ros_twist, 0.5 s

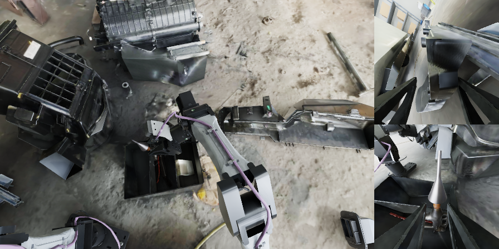R 294 163 102, -50 73 -46, 86 49 -15, 37. L -52 612 117, 24 91 -33, 44 -40 -80, 71. Camera 144 2 743, 38 10 -92, 28 -96 1

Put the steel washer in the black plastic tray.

right_twist: {linear: {x: 0.000, y: 0.001, z: 0.001}, angular: {x: 0.00, y: 0.00, z: 0.00}}
right_gripper: {position: 0.038}
left_twist: {linear: {x: 0.000, y: 0.000, z: 0.000}, angular: {x: -0.01, y: -0.01, z: 0.00}}
left_gripper: {position: 0.072}
